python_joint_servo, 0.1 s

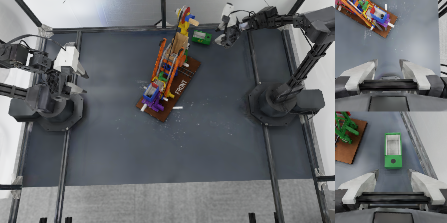R joints -75 11 39 75 35 -118, 332 -244 61, 21 66 -72, 96 -29 1, 61. L joints -3 -50 34 3 76 -2, -6 265 299, -1 -50 -87, -100 3 0, 48. Camera -319 -13 968, 30 1 -95, -2 -100 -1
right.servo_j([-1.300, 0.188, 0.688, 1.301, 0.603, -2.052])
right.gripper.move(0.061)
left.servo_j([-0.052, -0.866, 0.591, 0.060, 1.327, -0.042])
left.gripper.move(0.048)

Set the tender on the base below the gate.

right.servo_j([-1.298, 0.205, 0.676, 1.314, 0.617, -2.054])
right.gripper.move(0.062)
left.gripper.move(0.047)
